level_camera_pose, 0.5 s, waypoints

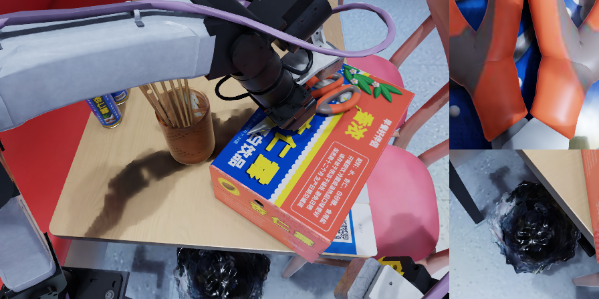R 113 383 15, -51 75 42, 63 -1 78, 94. L 92 417 321, 44 87 24, 54 -4 -84, 27. Camera 581, -4 86 51, 100 5 0
R528596254449575542563499578094 L523604330544587524554496416027

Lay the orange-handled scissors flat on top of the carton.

L528605323547582532556500417000
